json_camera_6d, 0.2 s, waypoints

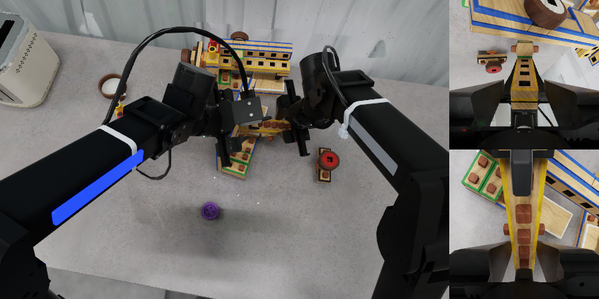R 132 -57 699, -29 17 94, -16 -98 13, 31. L 38 -52 614, 65 0 76, -16 -98 13, 52. Camera 757, 0 -37 -93
{"right": {"position": [0.132, -0.057, 0.699], "rotation": [-0.944, 0.110, -0.312, -0.156, -0.979, 0.128], "gripper": 0.031}, "left": {"position": [0.038, -0.052, 0.614], "rotation": [-0.740, 0.210, 0.638, -0.161, -0.978, 0.135], "gripper": 0.052}}

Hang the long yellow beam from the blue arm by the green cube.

{"right": {"position": [0.131, -0.056, 0.698], "rotation": [-0.941, 0.102, -0.324, -0.152, -0.980, 0.131], "gripper": 0.000}, "left": {"position": [0.038, -0.052, 0.614], "rotation": [-0.740, 0.210, 0.639, -0.162, -0.978, 0.134], "gripper": 0.051}}
